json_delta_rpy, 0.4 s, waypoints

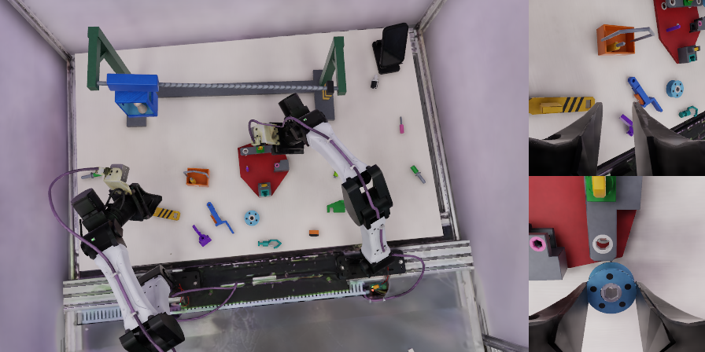R 387 -95 50, 3 39 -92, 100 1 4, 45. L 240 293 184, 62 -48 -61, -18 -86 48, 27. Camera 40 21 1391, 19 -3 -98, -10 -99 1

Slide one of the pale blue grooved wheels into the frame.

{"right": {"position": {"x": -6.3, "y": -3.2, "z": -12.0}, "rotation": {"roll": -0.8, "pitch": 2.1, "yaw": -1.0}, "grip": 0.00}, "left": {"position": {"x": -0.1, "y": -0.1, "z": -0.1}, "rotation": {"roll": -0.1, "pitch": 0.0, "yaw": -0.1}, "grip": 0.32}}
